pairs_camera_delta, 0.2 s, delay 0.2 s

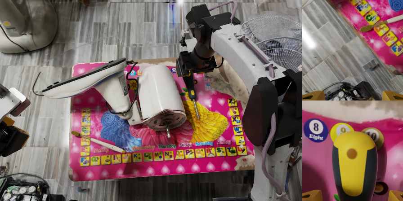R 131 -96 767, -13 33 94, 97 -16 19, 49. L -303 64 513, 21 6 98, 80 56 -21, 40. Camera 739, 0 -33 -94

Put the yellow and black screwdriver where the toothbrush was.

R: position x=-2 y=+20 z=+26 rotation rx=-2.2 ry=+0.6 rz=+0.0 grip=+1 | L: position x=+0 y=+0 z=+0 rotation rx=+0.1 ry=+0.1 rz=+0.0 grip=-1
